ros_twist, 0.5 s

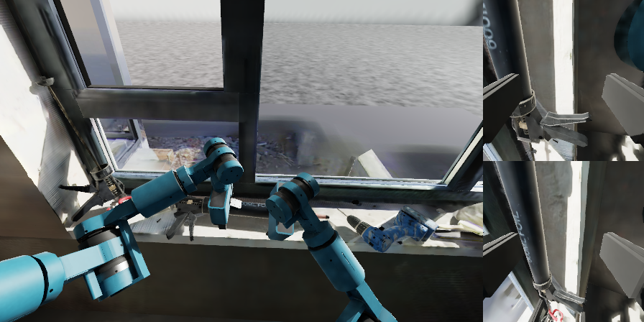R 540 -99 120, 42 13 -90, -91 10 -41, 72. L 563 51 121, 17 -2 -98, -98 10 -18, 72. Base. Camera 56 0 708, 81 -1 -59, 0 -100 1

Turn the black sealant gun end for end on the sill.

right_twist: {linear: {x: 0.000, y: 0.000, z: 0.000}, angular: {x: 0.00, y: 0.00, z: 0.00}}
right_gripper: {position: 0.072}
left_twist: {linear: {x: 0.000, y: 0.000, z: 0.000}, angular: {x: 0.00, y: 0.00, z: 0.00}}
left_gripper: {position: 0.072}
cmd_vel: {linear: {x: 0.047, y: -0.017}, angular: {z: 0.000}}
